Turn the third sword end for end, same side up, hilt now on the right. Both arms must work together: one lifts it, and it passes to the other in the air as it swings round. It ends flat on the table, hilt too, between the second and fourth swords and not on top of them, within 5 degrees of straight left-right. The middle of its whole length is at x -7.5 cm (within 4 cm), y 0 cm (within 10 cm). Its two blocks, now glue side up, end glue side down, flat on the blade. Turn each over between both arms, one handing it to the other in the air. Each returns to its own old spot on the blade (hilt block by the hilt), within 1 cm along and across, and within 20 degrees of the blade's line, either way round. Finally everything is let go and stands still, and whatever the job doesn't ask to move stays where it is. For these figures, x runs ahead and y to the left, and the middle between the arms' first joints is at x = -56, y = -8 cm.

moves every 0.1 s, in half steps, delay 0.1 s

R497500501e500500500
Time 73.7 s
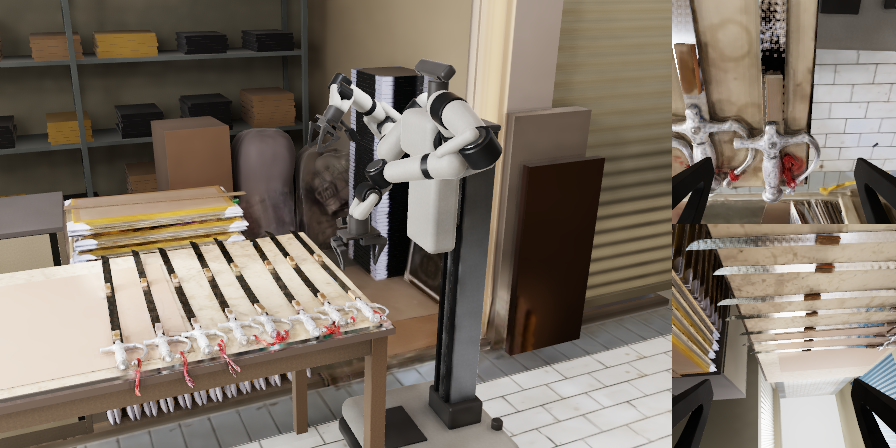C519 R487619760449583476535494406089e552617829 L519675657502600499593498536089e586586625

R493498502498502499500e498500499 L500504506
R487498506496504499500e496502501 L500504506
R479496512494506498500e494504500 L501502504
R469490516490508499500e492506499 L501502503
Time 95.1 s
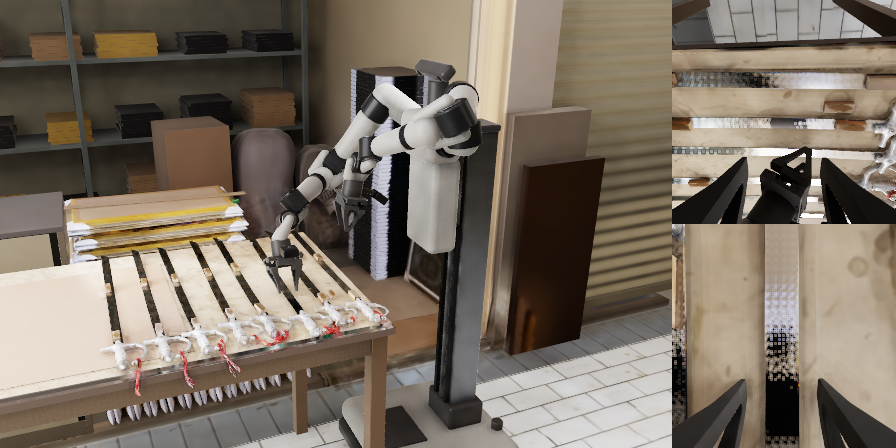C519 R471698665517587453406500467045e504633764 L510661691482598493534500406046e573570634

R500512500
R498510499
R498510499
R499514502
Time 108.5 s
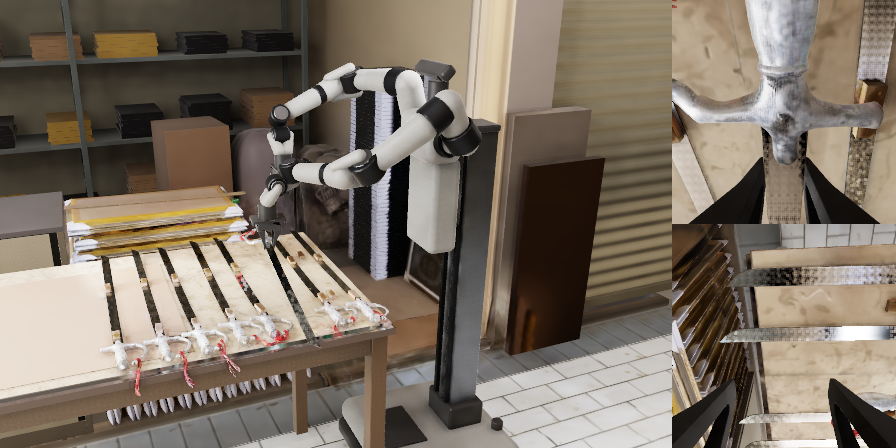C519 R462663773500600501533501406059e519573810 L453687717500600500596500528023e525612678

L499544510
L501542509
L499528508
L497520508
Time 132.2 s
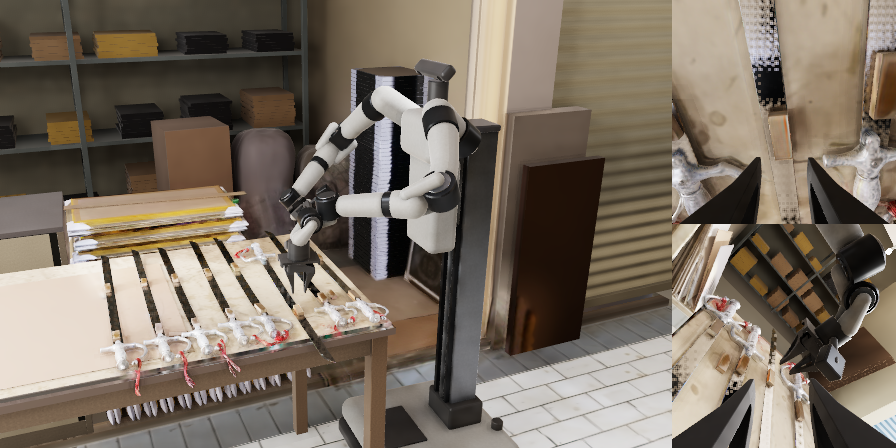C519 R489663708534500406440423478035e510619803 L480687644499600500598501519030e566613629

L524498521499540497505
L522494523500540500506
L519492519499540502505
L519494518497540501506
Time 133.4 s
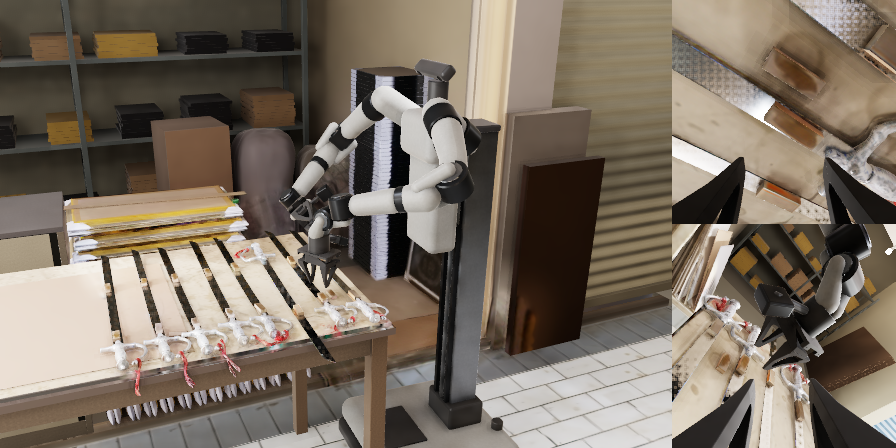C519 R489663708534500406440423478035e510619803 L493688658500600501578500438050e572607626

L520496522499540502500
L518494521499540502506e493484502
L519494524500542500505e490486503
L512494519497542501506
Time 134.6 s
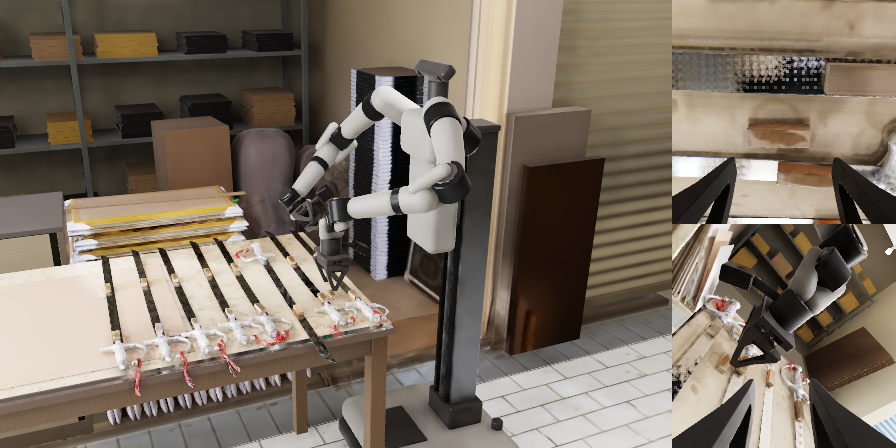C519 R489663708534500406440423478035e510619803 L500693664499600499537499407060e570607627

L504514506
L504514506
L504512506501504498500
L502508505
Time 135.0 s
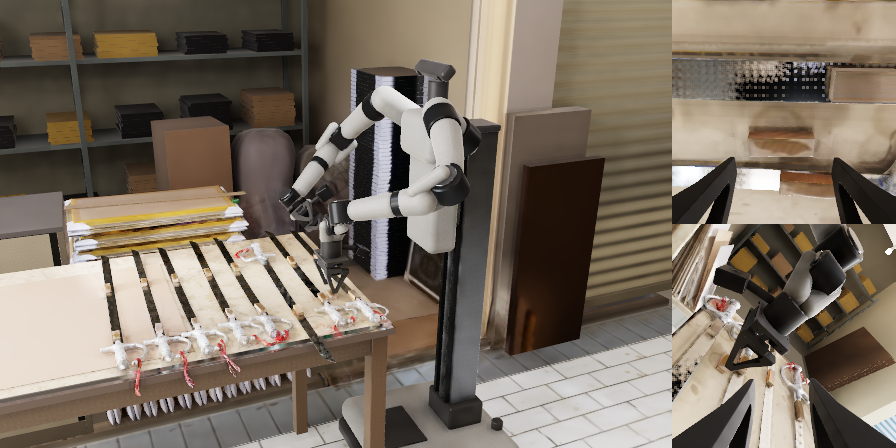C519 R489663708534500406440423478035e510619803 L501695665499600499536499407060e570609627

L502504505
L502502505
L503502503
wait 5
L499504502
L499510504
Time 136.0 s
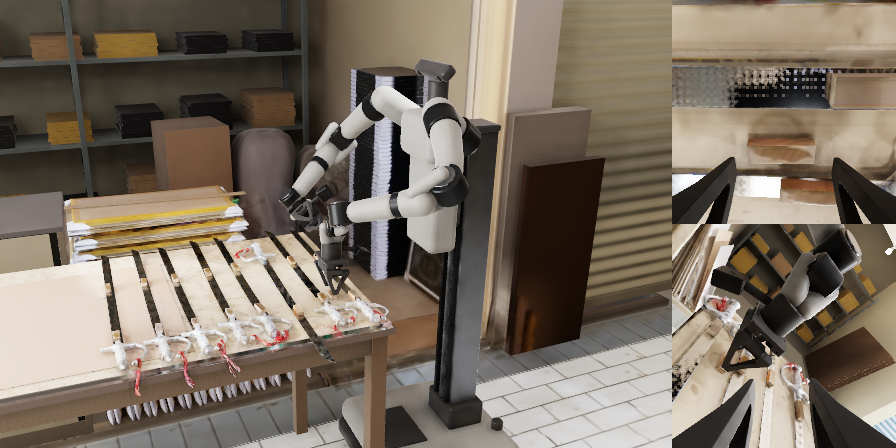C519 R489663708534500406440423478035e510619803 L501696665500600499535499406060e570610628

L499518504
L500524500
L501516498
L500506500
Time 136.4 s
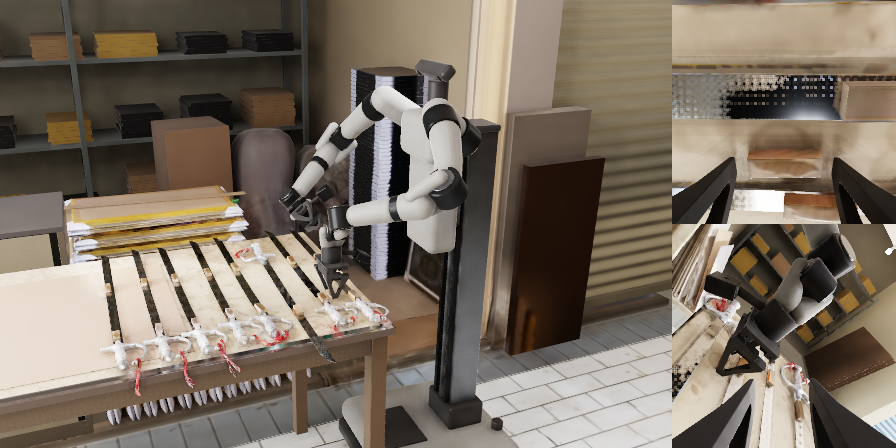C519 R489663708534500406440423478035e510619803 L501699665500600499534499406060e569611628

L498500499500500500475
L498498499500500500475
L498498499500500500486
L499498497500498500492
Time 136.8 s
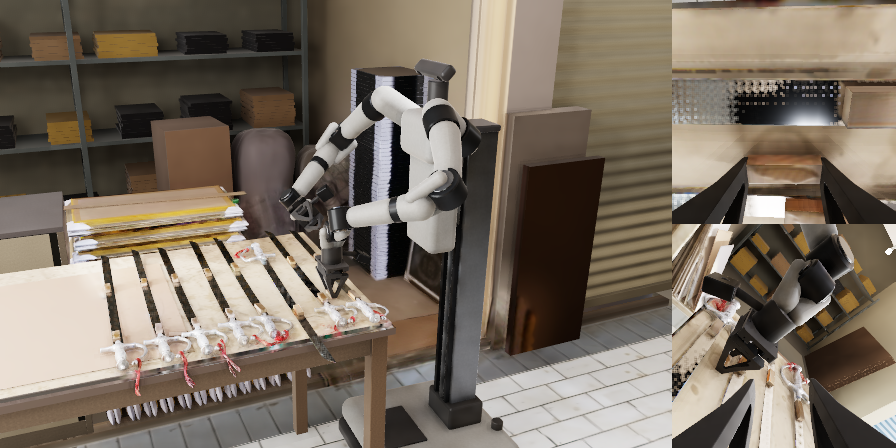C519 R489663708534500406440423478035e510619803 L501700666500600499534499406044e569612628

L499500497500498500492
L497500497499500502492
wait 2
L500480500
L500460500
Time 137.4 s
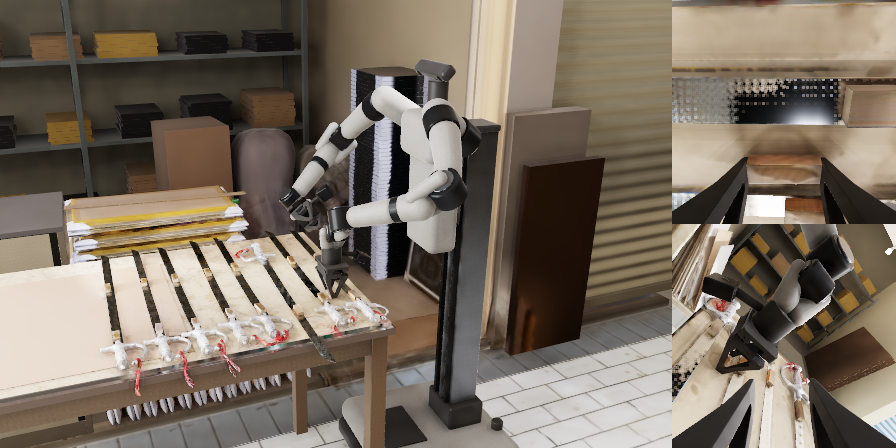C519 R489663708534500406440423478035e510619803 L501700666500600499534500406044e569611628

L497448508506492496490
L494448504508486490490
L495462509514478484490
L490474509518474481490
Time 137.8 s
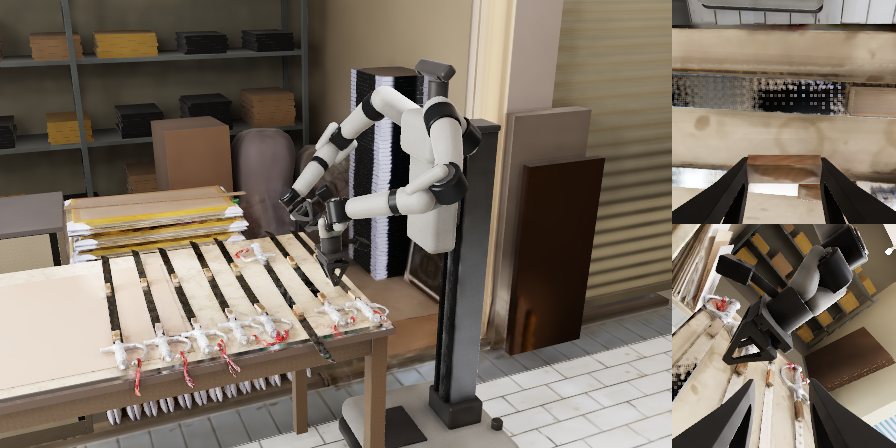C519 R489663708534500406440423478035e510619803 L503691670508599508541505409044e569608628

L488482509518472481490
L489480519518474481490
L489480519518472481490
L488480517519472481490
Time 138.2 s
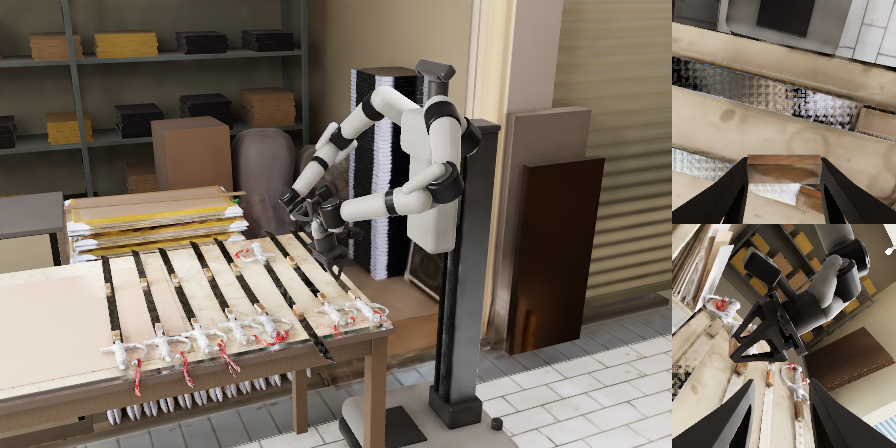C519 R489663708534500406440423478035e510619803 L502688672518596523557508418044e567608628

L489480517519474481490
L489482517518474479490
L491484518518472479490
L491484518520472480490
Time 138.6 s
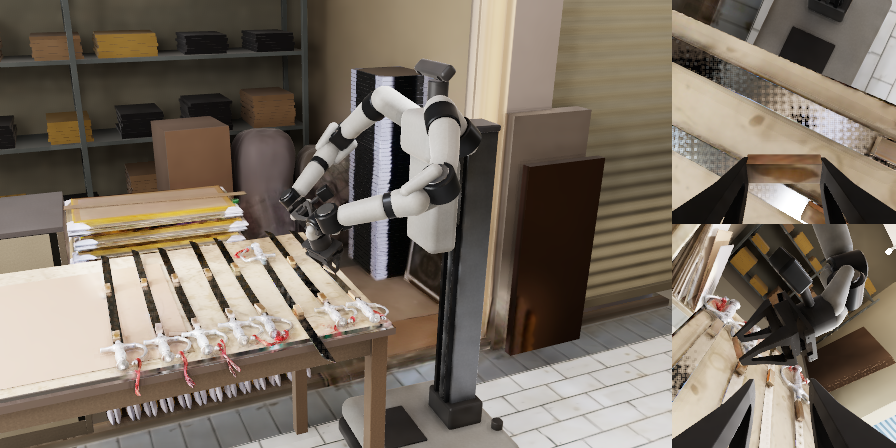C519 R489663708534500406440423478035e510619803 L500684676525588540573510432044e565608629

L493484519520474480490
L495488519519474477490e492496504
L494486521521474478490e495494502
L495484519518474479490
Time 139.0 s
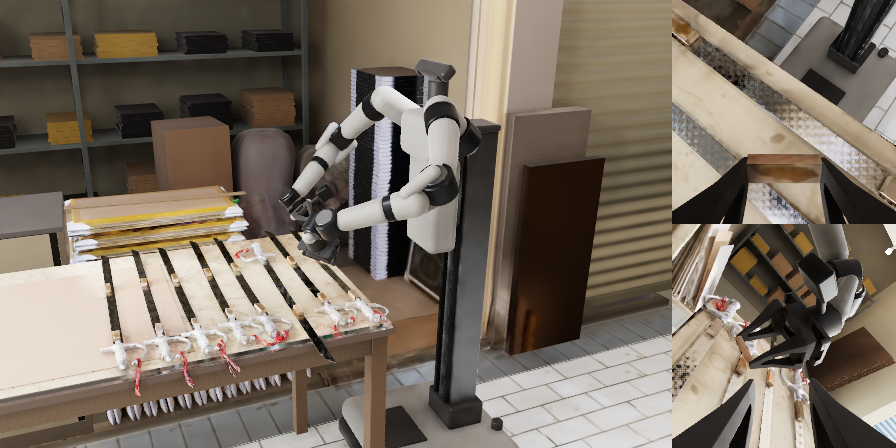C519 R489663708534500406440423478035e510619803 L499681680528576558586506449044e564609629

L491482518520472480490
L493484519520472480490
L494486517520472480490
L496488518521472478490
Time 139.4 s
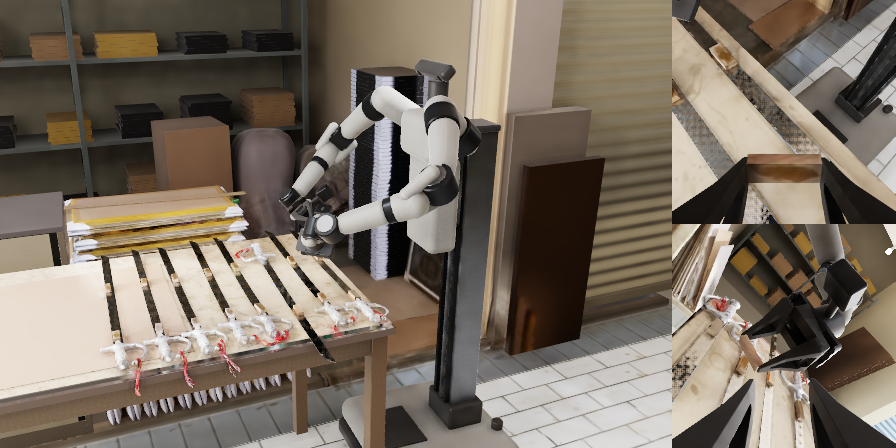C519 R489663708534500406440423478035e510619803 L497676685526563574594500466044e564610630

L496488516519472477490
L496488516519472477490
L499486521520474480490
L501488522521474478490
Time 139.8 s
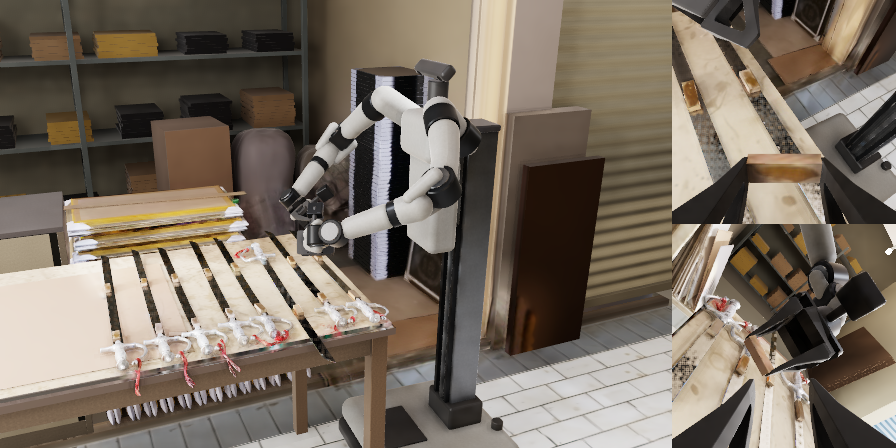C519 R489663708534500406440423478035e510619803 L495673688518547586598489485044e566611629

L501488520521474476490
L498488518521474478490
L498488518519474477490
L500488519519474477490
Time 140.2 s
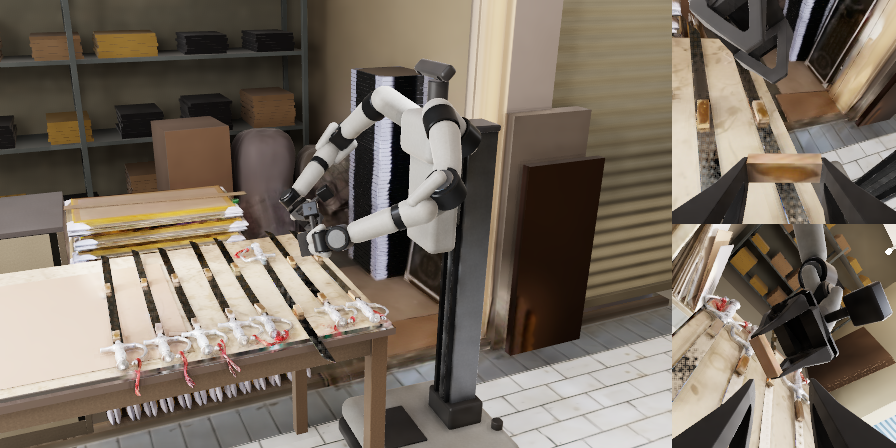C519 R489663708534500406440423478035e510619803 L493669692507531595597476501044e569612628

L500488519521474478490
L500488517521472478490
L501490520521474476490
L501490520521474478490
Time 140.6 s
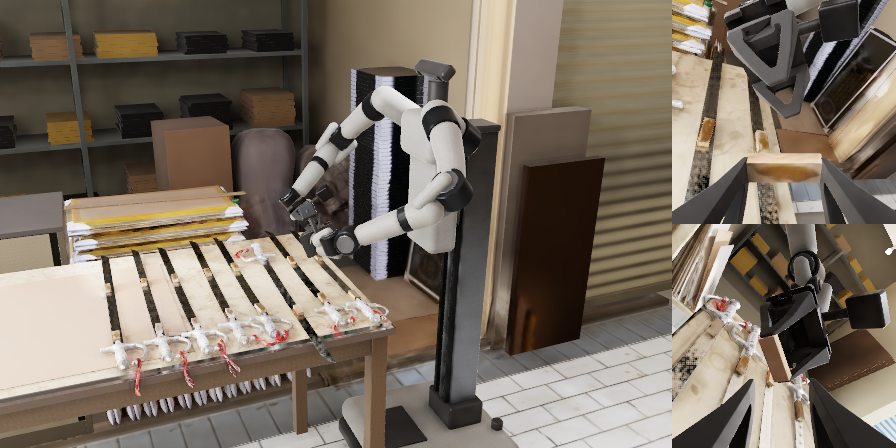C519 R489663708534500406440423478035e510619803 L492666696492516598591460514044e572612627

L498488518519474477490
L500488517520474475490
L500488517521474478490
L501490520521474478490
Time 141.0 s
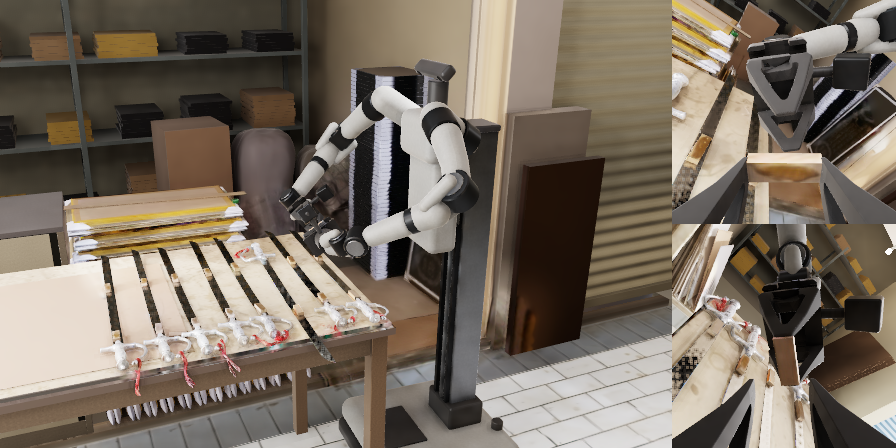C519 R489663708534500406440423478035e510619803 L490662700474504597580444524044e576613627

L504496512512486485490
L505500504504496495490
hold
hold
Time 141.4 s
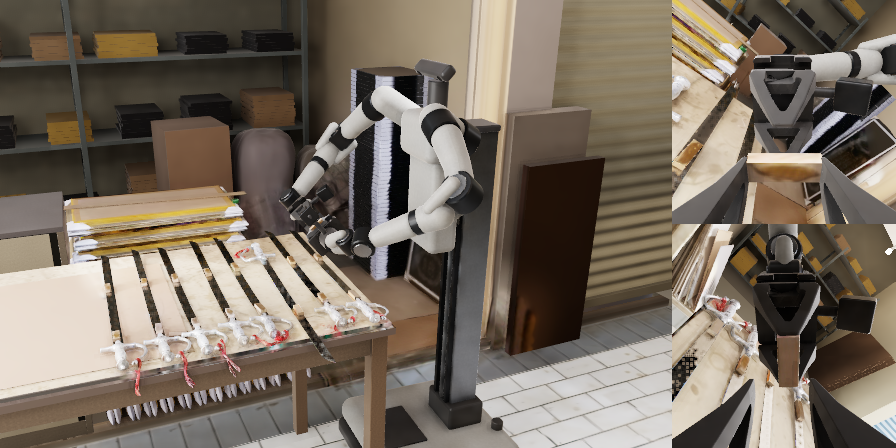C519 R489663708534500406440423478035e510619803 L490661702466500594573436526044e578613627

hold
R503500491
R504498482
R504496476
R505496474
R506496477
R505496481
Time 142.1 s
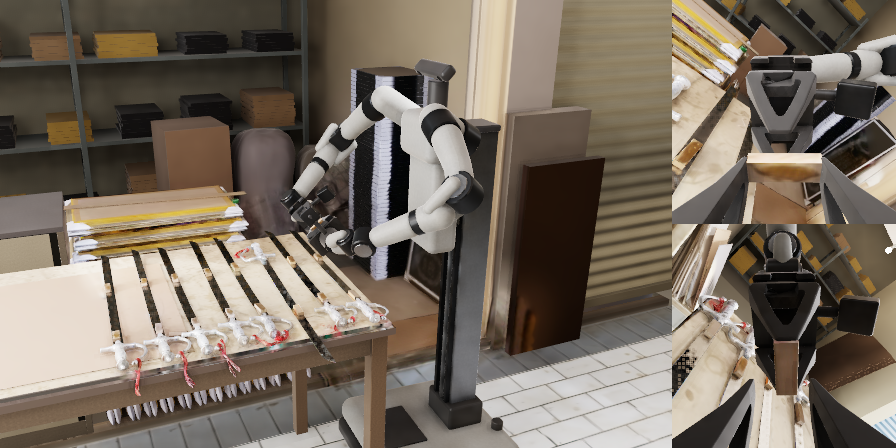C519 R490663704534500406439424478035e510619802 L491661702466500594573436526044e578613626

R504496484
R504496484
R504496484
R504496484
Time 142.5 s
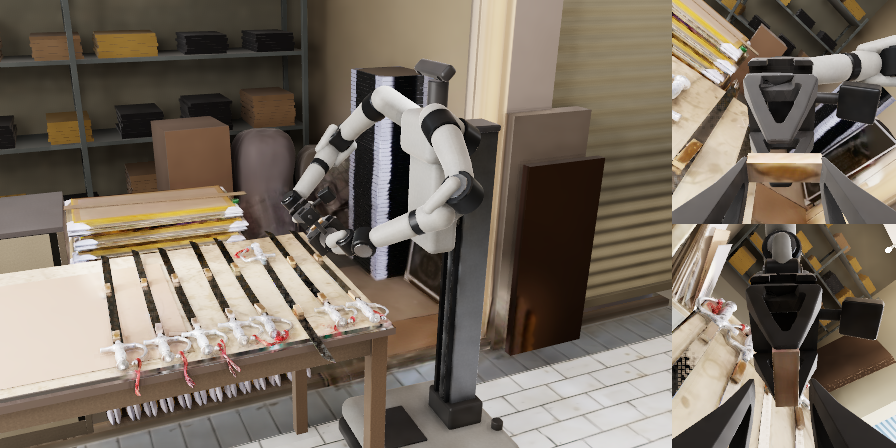C519 R491663702534500406439424478035e510620801 L491661702466500594573436526044e578613626

R502496488
R501496492
R500498494
R499496496502500501473
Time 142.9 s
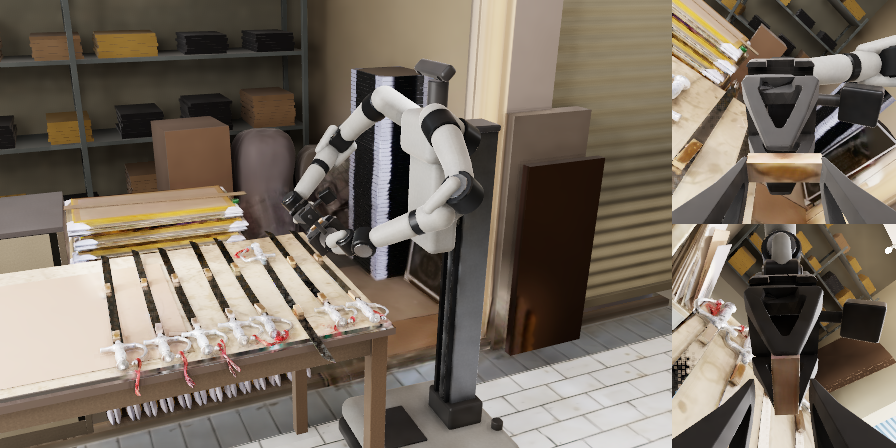C519 R491663701534500406439424478035e510620801 L491661702466500594573436526044e578613626

R499496496502500501473
R499496497499500502485
R501498498500500500494
R502500501500500500494
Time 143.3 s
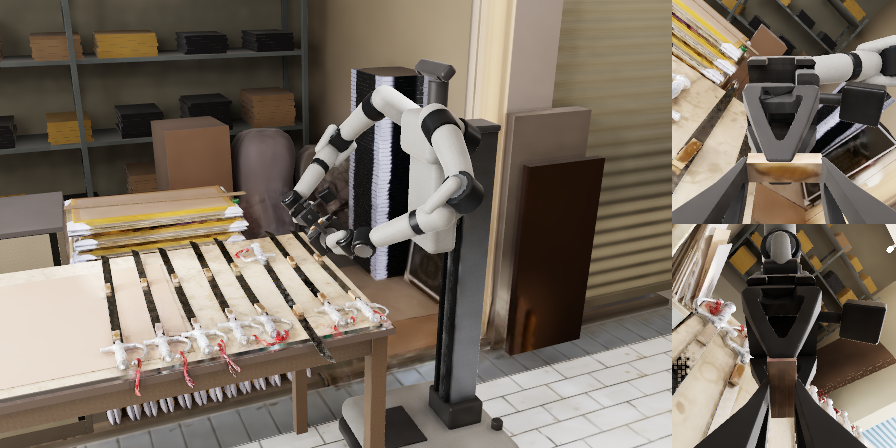C519 R491662700534500406439424478015e510620801 L491662702466499594572436526044e578613626

R502500501500500500494
hold
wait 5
L498500499500500500520
L498500499500500500520
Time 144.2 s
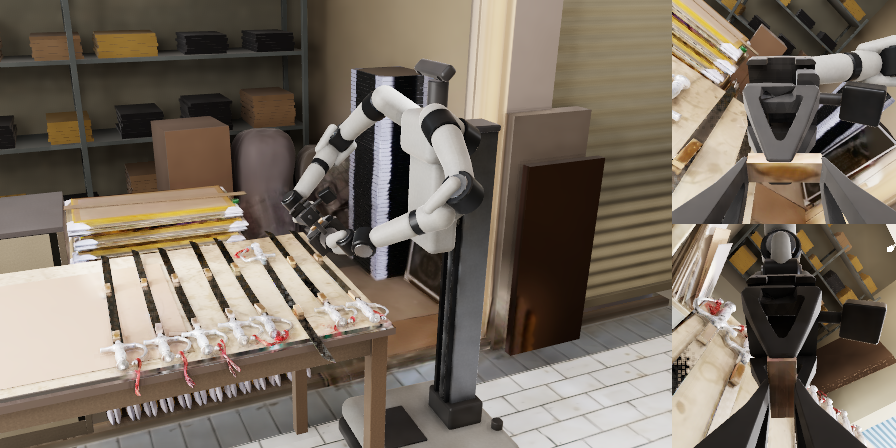C519 R491662700534500406439424478015e510620801 L491661702466499594572436526046e578613626

L501500498500500500515
hold
R496500501
hold
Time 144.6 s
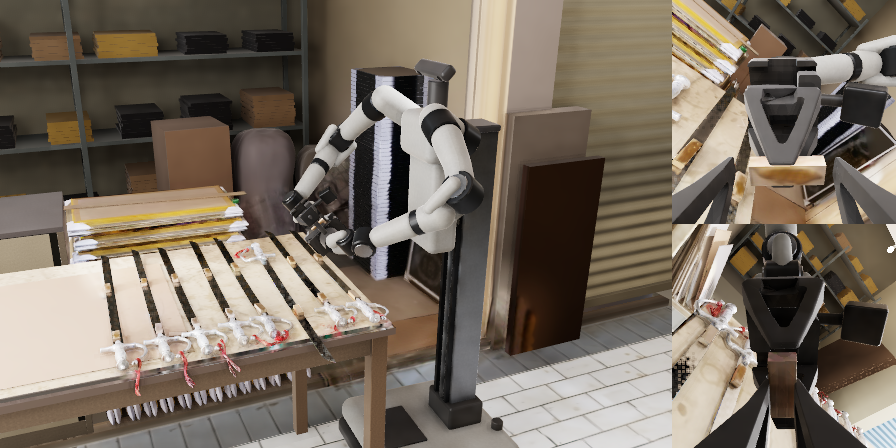C519 R491662700534500406439424478015e510620801 L491661702466499594572436526062e578613626

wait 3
R495500509 L505500487
R491500518 L509502474
R485506518511504500490 L518502449498500499512
R478512513520510499490 L522502432498500499512
R478512509522510499490 L519502430498498499507
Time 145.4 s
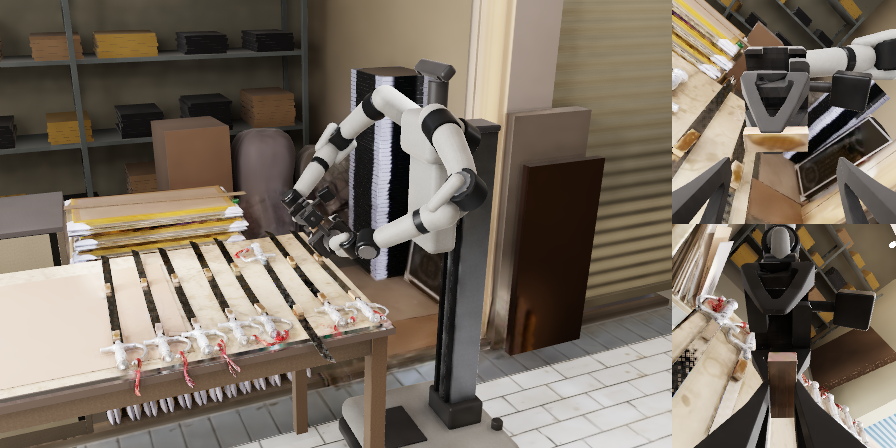C519 R489663702532504405438425476015e510618802 L494662697468499595572435524069e581611626

R481510506522508499490 L519500430500498500518
R481512506524508498490 L521498431501498503517
R478512507524510498490 L520500422499498502510
R485506505515506499490 L514502450
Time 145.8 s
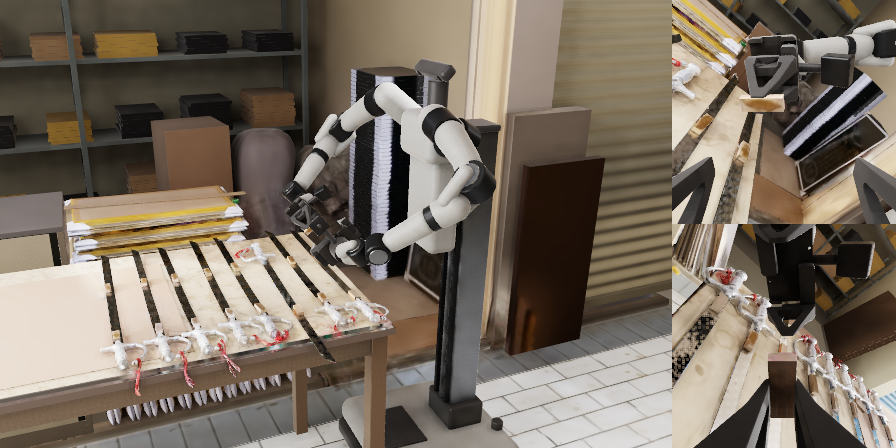C519 R485666703526519405436430469015e510611804 L498662683468499595572436524088e585606624

R483510505520508499490 L505502481
R475520506531514496490
R469520508537516496490
R465516509537516498490
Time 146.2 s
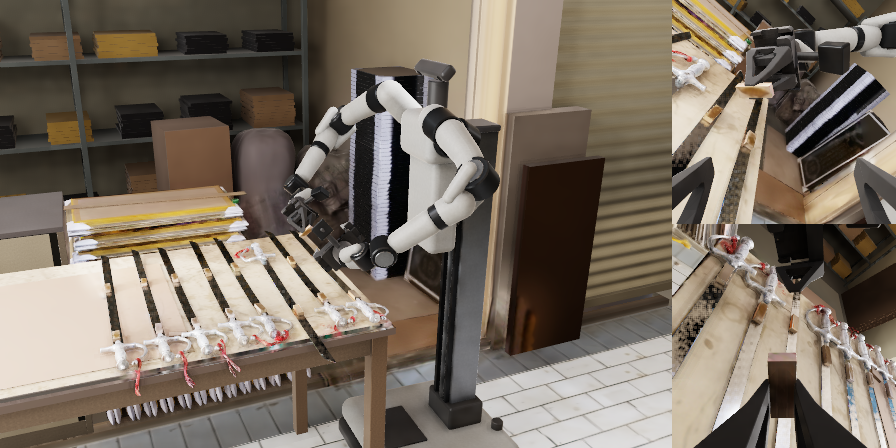C519 R481670704519535408432438462015e510605805 L500662678467501594572435526089e586604624

R469516508537514498490
R469518508536514496490
R469516508536514496490
R469518508536514496490
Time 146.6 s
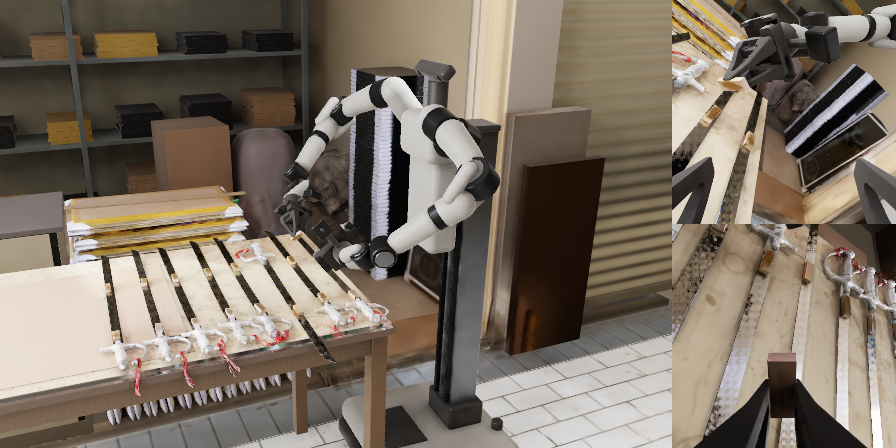C519 R474674706510558419426450455015e510598805 L500662678467500594572435526089e586604624

R475516504536514496490
R476516502536514496490
R477514500536512496490
R476516502536514496490
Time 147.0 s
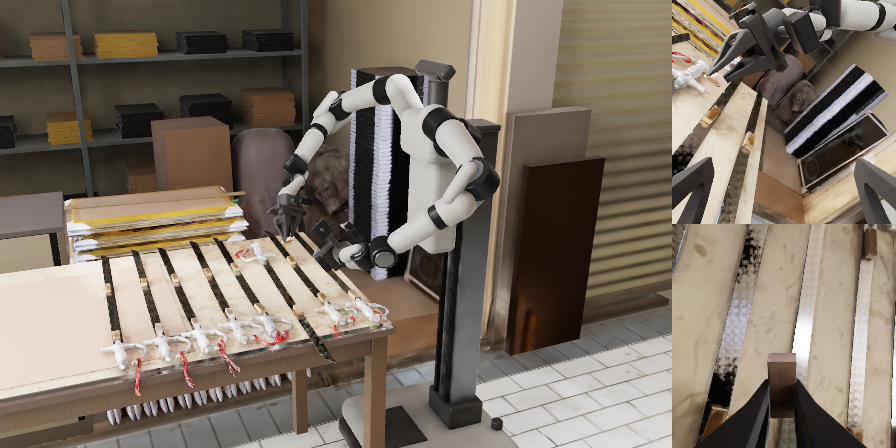C519 R467678708503577437420464453015e508593802 L500662678467500594572435526089e586604624

R476516502536514496490
R475520504536514496490
R473518503534514495490
R478518503534514495490
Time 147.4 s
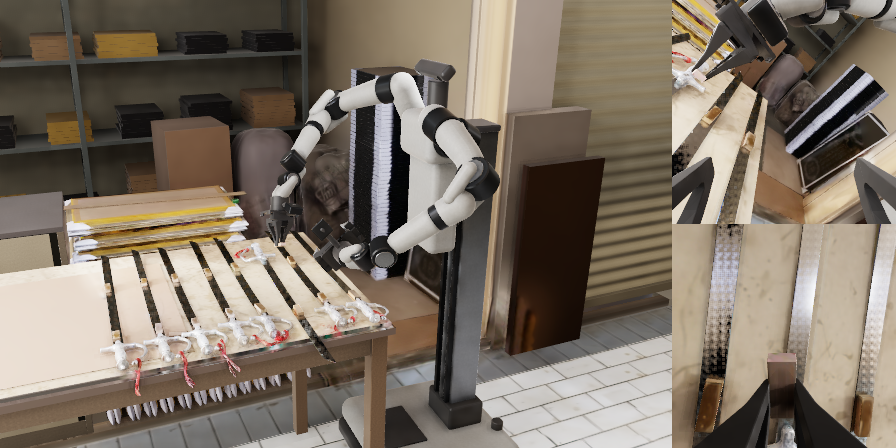C519 R461682709499591458414478454015e504592794 L500662678467500594572435526089e586604624

R478520503536514494490
R477520500536514494490
R477518498536512496490
R479518499533510497490
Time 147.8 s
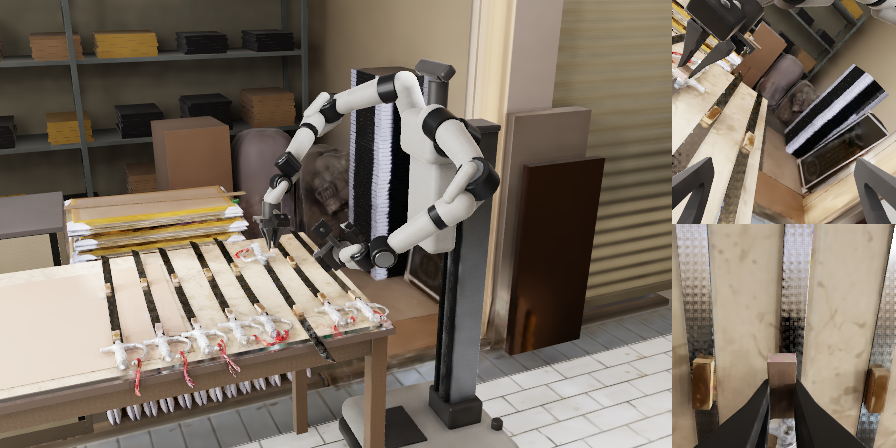C519 R456686711499598483408492461015e500592783 L500662678467500594572435526089e586604624

R488510498522506499490
R494512498511502500490
R497518501507502498490
R497522508505502498490
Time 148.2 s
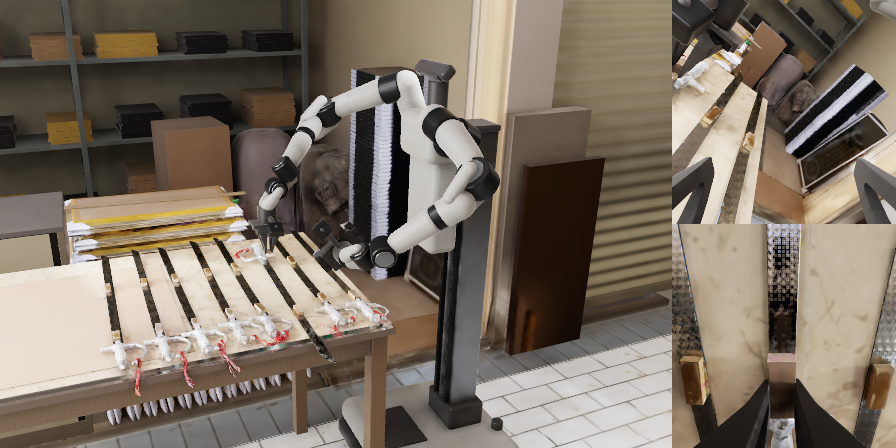C519 R453688710499600495407497464015e498593774 L500662678467500594572435526089e586604624

R503518503504502499490
R506520502
R501520503
R501520504503500497490
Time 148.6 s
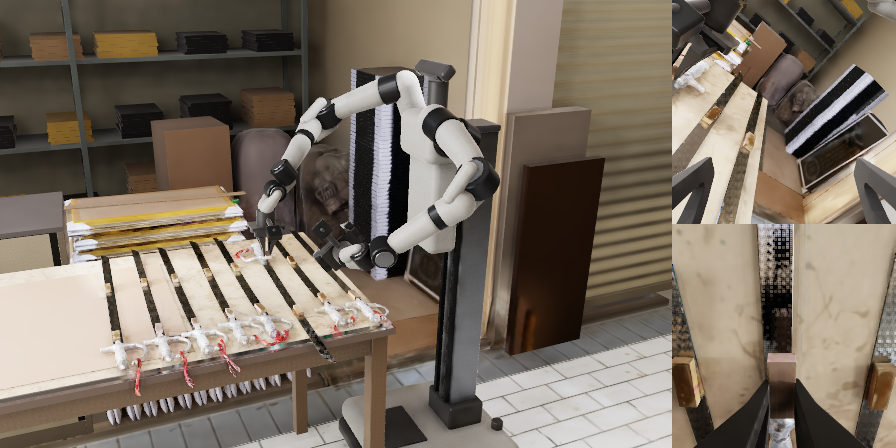C519 R452690711499600498406498466015e497595772 L500662678467500594572435526089e586604624

R501518504505502498490
R504512499
R506510500
R505508504
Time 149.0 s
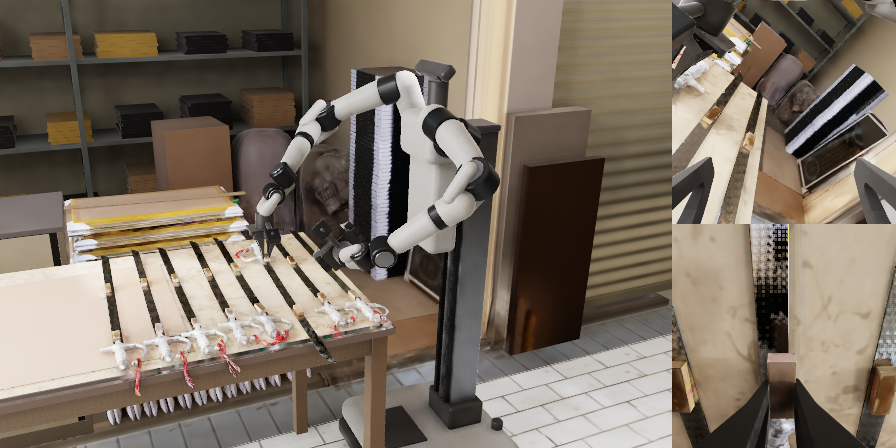C519 R451691710499600499406498466015e497596771 L500662678467500594572435526089e586604624

R504508506
R504508506
R504508506
R503506503
R501504503
hold
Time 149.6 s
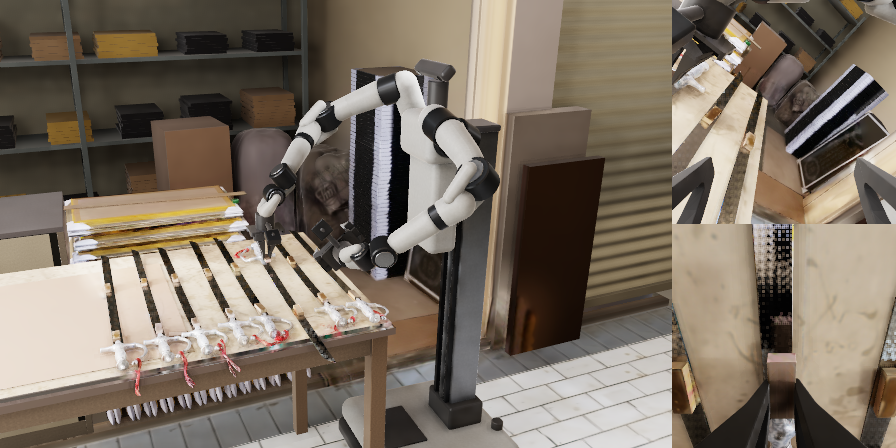C519 R452692711499600500406499466015e497596771 L500662678467500594572435526089e586604624

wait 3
R500506500
R500512500500498500490
R503516499
R501516498
